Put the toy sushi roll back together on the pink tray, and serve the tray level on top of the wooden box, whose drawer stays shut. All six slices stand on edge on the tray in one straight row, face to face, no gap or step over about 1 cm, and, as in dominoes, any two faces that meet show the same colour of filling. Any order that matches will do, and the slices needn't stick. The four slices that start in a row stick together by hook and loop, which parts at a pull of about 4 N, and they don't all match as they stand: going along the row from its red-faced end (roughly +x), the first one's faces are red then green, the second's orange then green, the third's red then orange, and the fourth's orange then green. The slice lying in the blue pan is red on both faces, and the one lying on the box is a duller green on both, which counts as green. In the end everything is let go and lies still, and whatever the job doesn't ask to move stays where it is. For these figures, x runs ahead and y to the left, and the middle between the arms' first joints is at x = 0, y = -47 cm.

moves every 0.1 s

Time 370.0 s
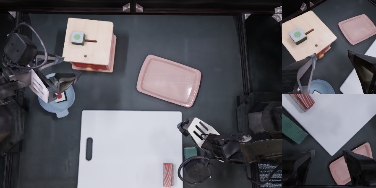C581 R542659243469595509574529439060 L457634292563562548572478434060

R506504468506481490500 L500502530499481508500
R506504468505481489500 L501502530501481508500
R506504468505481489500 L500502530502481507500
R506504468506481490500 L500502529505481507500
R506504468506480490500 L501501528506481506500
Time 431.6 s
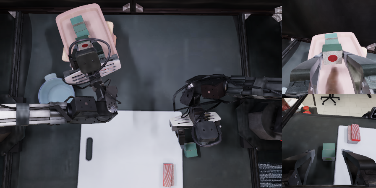C581 R549666232511557419599499513058 L463639311466524591594503534036

L503490502503499497490
L503492502502500497490
L501494502
L500497501
L500497501
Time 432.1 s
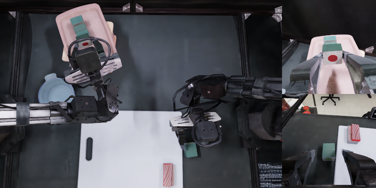C581 R549666232511557419599499513058 L463637312466522591594501535036

L500497500
L500497500
L500498500
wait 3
L499509502499500500490
L499517503499501501490
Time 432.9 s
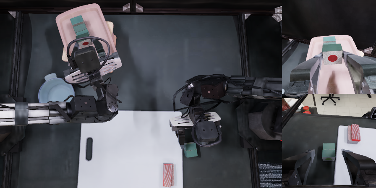C581 R549666232511557419599499513058 L464637312467523591594499534036

R501511496 L498524505
R501522492 L496529505499500503490
R501529489 L495528505499500504490
R502530487 L494524505499500504490
R501520491 L495517503499500504490
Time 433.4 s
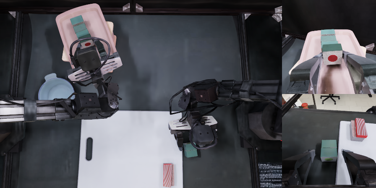C581 R550675229511557419599499513058 L464645314467524591594498534036

R501509495 L495512501500501504490
R500502498 L496509499500501503490
L496509499500500504490
L497508499499500503490
L496508499499500503490
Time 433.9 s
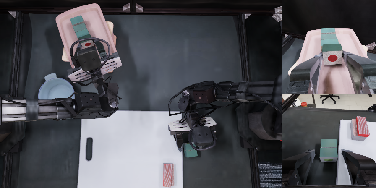C581 R550677228511557419599499512058 L463646315467524591594499534036

R501501499500500499460 L497506499499500503517
R501500499500500499460 L498505499500500502517
R500500500500500500460 L499503499500500501515
R500500500500500500465
R500500500500500500465
